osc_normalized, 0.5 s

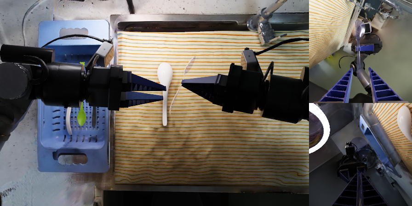R 363 -30 186, 25 95 -20, -54 -3 -84, 6. L 342 25 212, -2 -98 -19, 44 -18 88, 37. Camera 296 2 870, 4 5 -100, 0 -100 -5

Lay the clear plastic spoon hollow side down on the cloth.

[0.015, 0.067, 0.027, 0.249, -0.117, 0.016, 1.00, -0.004, -0.093, -0.017, -0.073, 0.051, -0.006, 0.27]
